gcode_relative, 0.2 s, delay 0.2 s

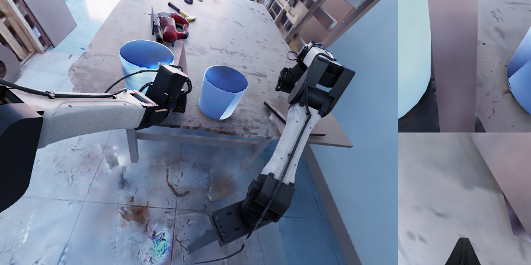R 426 -733 53, 36 -23 -90, -75 50 -43, 0. L 413 -220 90, 72 -50 -48, -49 -86 17, 11. Camera -28 -34 507, 51 -39 -77, -37 -91 21

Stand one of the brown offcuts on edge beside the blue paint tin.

T2 G91 G1 X-0.4 Y-0.1 Z0.2 A0.0 B-0.1 C0.1 S0.0
